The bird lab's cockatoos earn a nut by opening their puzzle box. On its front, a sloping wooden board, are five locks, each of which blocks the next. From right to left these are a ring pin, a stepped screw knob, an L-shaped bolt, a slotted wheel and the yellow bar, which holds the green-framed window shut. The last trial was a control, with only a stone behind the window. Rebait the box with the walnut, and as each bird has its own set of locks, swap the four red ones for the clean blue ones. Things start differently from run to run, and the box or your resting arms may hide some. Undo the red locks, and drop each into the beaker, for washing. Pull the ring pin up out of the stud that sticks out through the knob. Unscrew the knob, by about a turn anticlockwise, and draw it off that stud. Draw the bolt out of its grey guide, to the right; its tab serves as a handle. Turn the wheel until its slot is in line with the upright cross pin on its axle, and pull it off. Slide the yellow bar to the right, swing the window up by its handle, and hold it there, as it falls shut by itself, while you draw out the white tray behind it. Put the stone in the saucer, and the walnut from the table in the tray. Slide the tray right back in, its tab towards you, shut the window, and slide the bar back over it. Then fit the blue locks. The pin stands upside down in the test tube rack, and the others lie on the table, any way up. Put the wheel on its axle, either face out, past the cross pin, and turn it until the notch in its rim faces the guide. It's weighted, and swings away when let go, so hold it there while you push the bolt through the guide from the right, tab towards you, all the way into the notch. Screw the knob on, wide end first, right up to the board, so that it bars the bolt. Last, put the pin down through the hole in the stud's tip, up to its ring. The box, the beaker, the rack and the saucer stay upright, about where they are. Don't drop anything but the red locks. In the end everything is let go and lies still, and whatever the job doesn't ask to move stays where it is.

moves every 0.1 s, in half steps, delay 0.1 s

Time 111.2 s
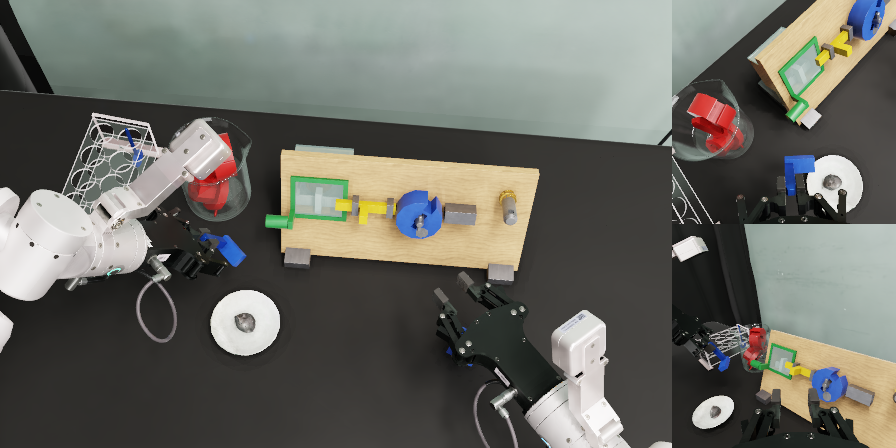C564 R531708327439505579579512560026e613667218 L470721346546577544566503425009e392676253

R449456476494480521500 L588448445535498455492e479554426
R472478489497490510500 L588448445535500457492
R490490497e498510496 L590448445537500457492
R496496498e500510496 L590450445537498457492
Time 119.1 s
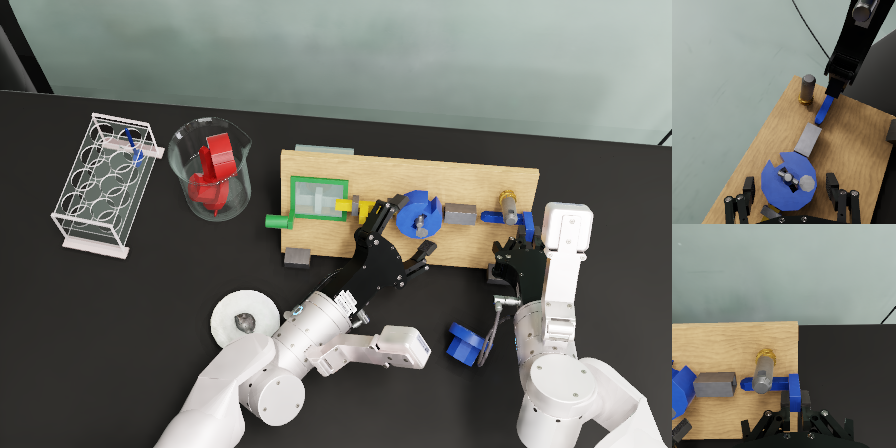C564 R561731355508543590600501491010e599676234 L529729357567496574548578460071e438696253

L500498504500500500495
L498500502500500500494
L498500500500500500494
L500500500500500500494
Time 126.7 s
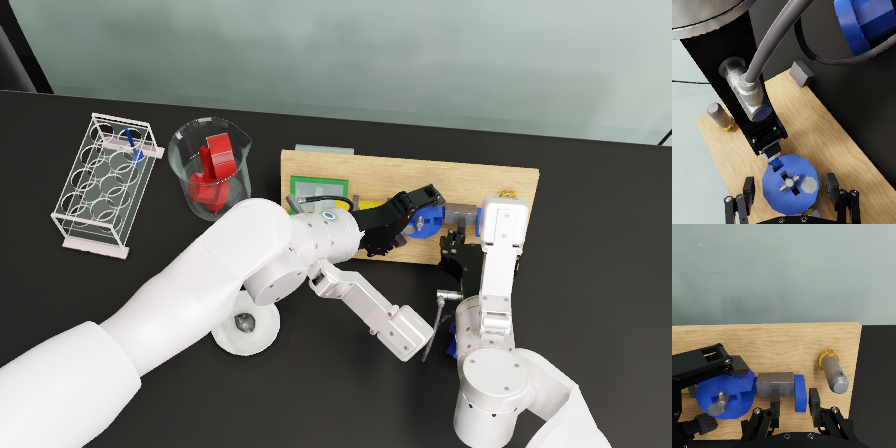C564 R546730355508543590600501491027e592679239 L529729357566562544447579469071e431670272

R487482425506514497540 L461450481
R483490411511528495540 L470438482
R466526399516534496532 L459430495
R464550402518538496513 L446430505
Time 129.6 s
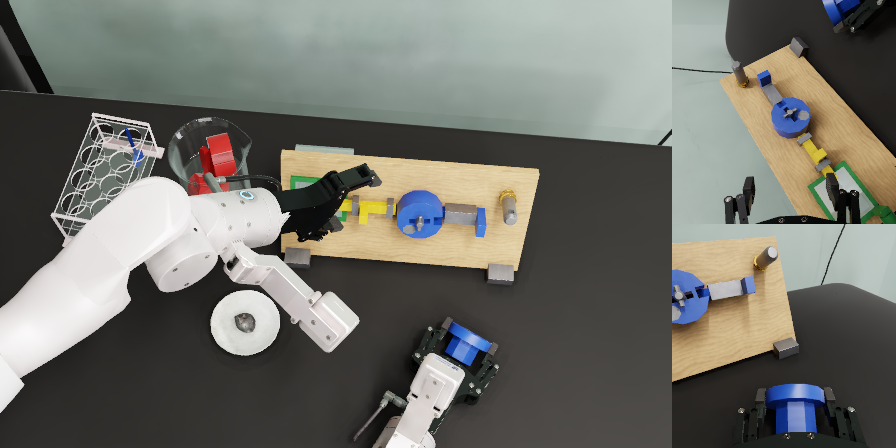C564 R544749328552521583585499447054e557713212 L510713354565562544447579469071e409665270

R502502500500500500489
R500500500500500500489
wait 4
R502470502498500502490
R502440502498498504490
R509430523491490523490
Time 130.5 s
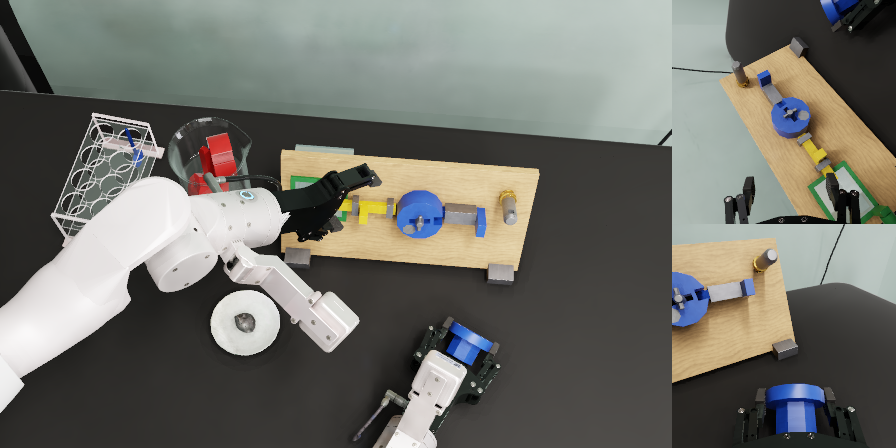C564 R544745328551523583585499448054e558713211 L510713354565562544447579469071e409665270

R515440538479482543490e533498488
R526434551476480553490e528494501
R530438551473480558490
R535436554475478555490
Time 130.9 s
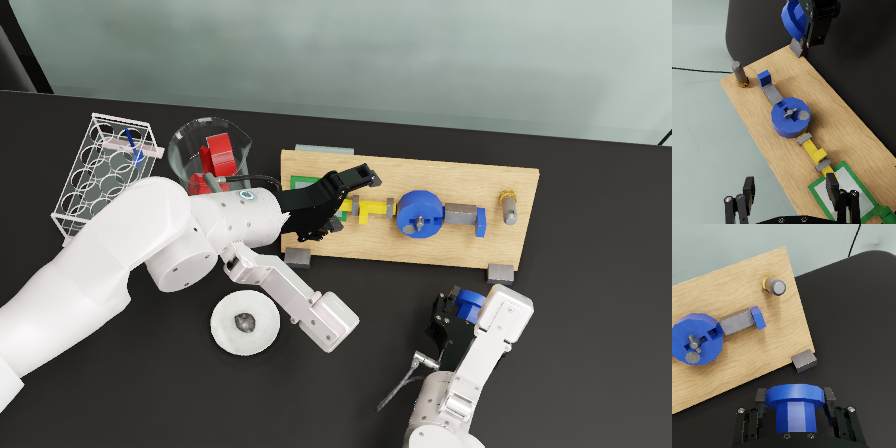C564 R546736336523555580589522459054e565711213 L510713354565562544447579469071e409665270

R536432560477480555490
R536436560475480555490
R536438560475480555490
R530448549479486543490
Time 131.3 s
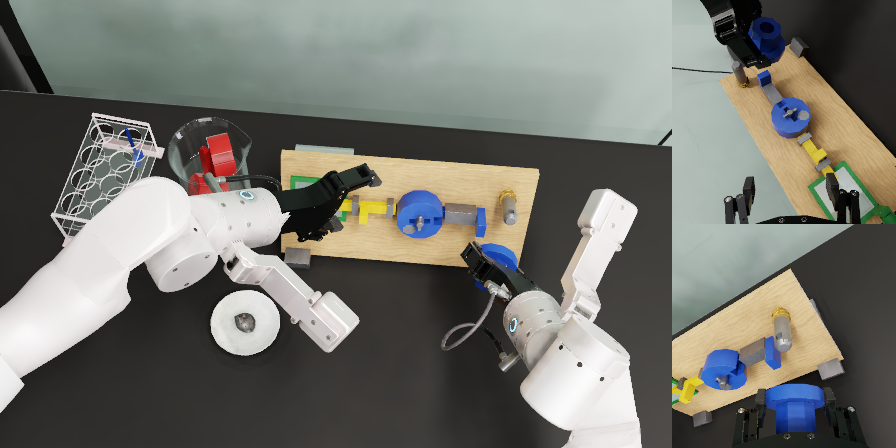C564 R550727345487572569582547466054e568706224 L510713354565562544447579469071e409665270

R525460539486490532490
R509480521492494517490e522466534
R507490509e519484510
hold
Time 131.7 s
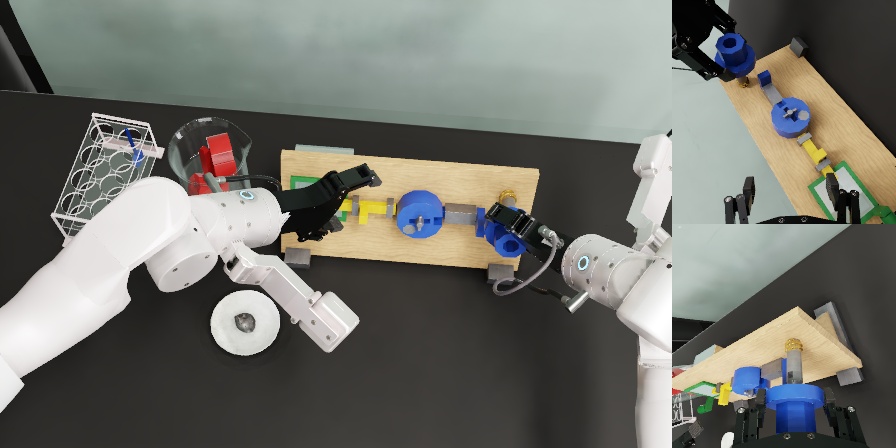C564 R554720351469573561574559466054e571697236 L510713354565562544447579469071e409665270

hold
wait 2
R501500506
R503500510
R503502512
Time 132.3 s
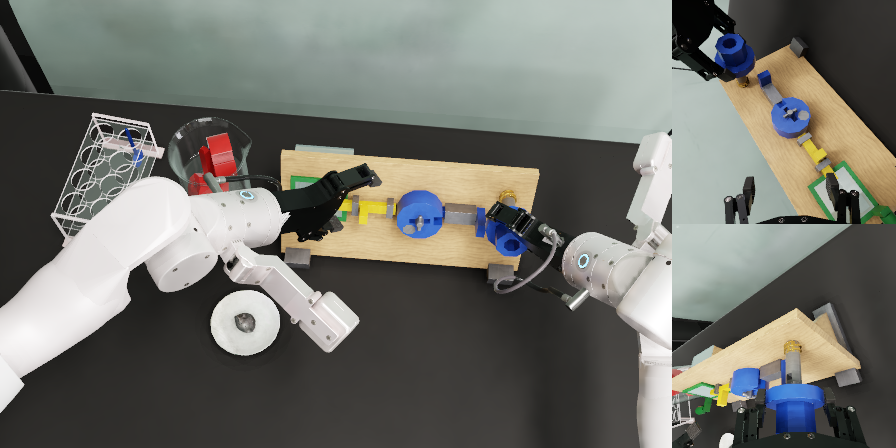C564 R553721352469574560574558466054e572696236 L510713354565562544447579469071e409665270

R501504510e525486503
R501504512e529484503
R507506511
R501504508
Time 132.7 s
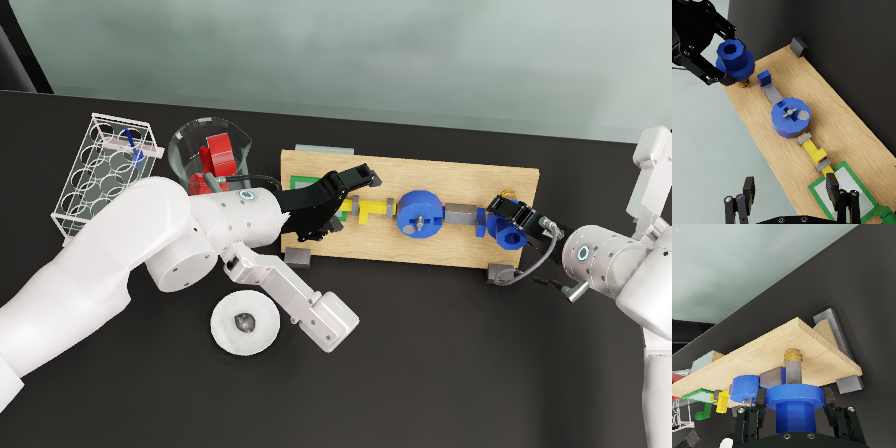C564 R554721354469573560574559466054e575694237 L510713354565562544447579469071e409665270

R501504508
R501506512e513488505
R499504510e517486504
R503504510
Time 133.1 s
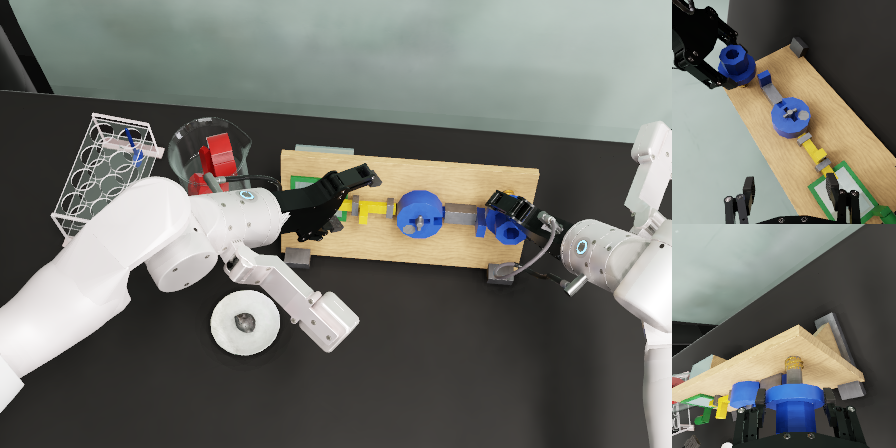C564 R554722356469574560574558466054e576692239 L510713354565562544447579469071e409665270

R501504512
R501504512
R499504512
R500504514
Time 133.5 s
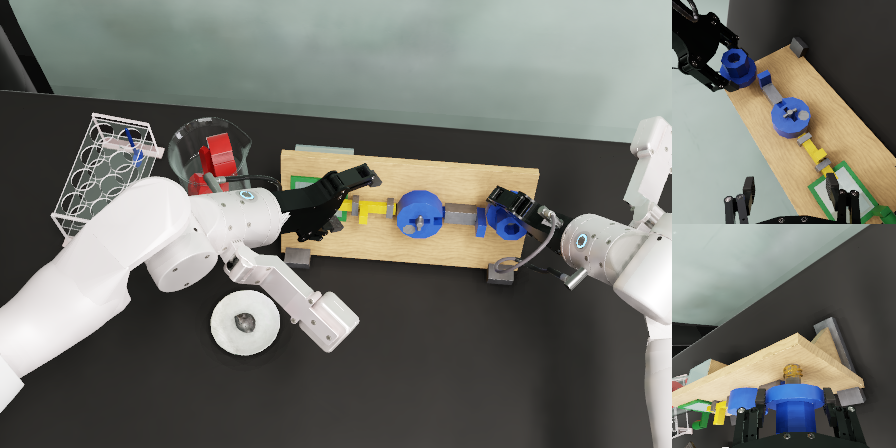C564 R554723358469574560574558466054e577690240 L510713354565562544447579469071e409665270

R501504510
R501504510e511488505
R500504514e511484507
R503504510
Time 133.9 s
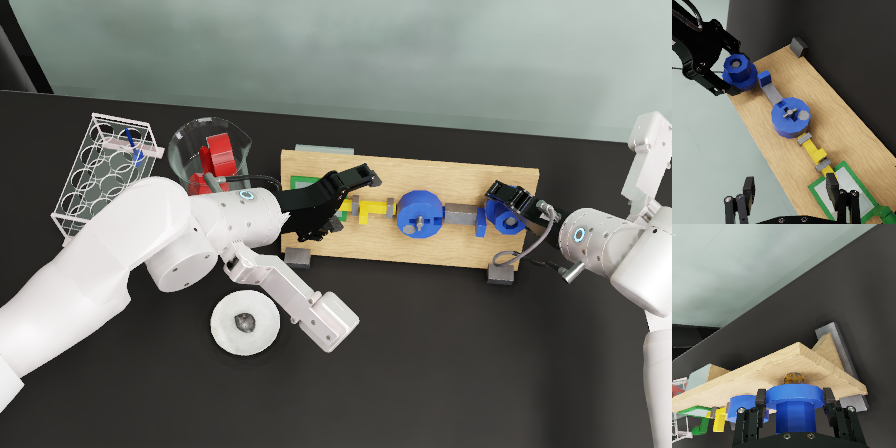C564 R554724360469573560574559466054e578689242 L510713354565562544447579469071e409665270

R500502504
hold
hold
hold
R500500502500500500519 L485486490
